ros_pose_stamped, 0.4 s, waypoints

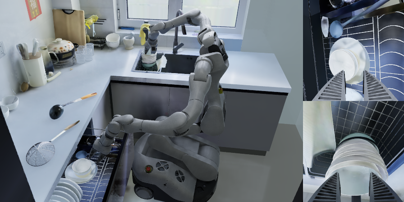R 390 -644 41, 25 -52 -82, 90 44 0, 69. L 403 513 -130, 47 5 -88, -88 -5 -47, 41. Base. Camera -247 1573 1109, 22 -79 -56, -96 -27 0
right_pose: {position: {x: 0.3903, y: -0.6444, z: 0.0414}, orientation: {x: 0.504, y: 0.808, z: -0.161, w: 0.257}}
right_gripper: {position: 0.0685}
left_pose: {position: {x: 0.4035, y: 0.5125, z: -0.1300}, orientation: {x: -0.706, y: 0.665, z: -0.161, w: 0.185}}
left_gripper: {position: 0.0415}
base: {forward: 0.0000, left: 0.0000, turn_left: 0.000}

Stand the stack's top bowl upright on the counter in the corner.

right_pose: {position: {x: 0.3890, y: -0.6440, z: 0.0444}, orientation: {x: 0.507, y: 0.808, z: -0.158, w: 0.258}}
right_gripper: {position: 0.0883}
left_pose: {position: {x: 0.4042, y: 0.5089, z: -0.1260}, orientation: {x: -0.706, y: 0.663, z: -0.164, w: 0.190}}
left_gripper: {position: 0.0424}
base: {forward: -0.0004, left: 0.0000, turn_left: -0.001}
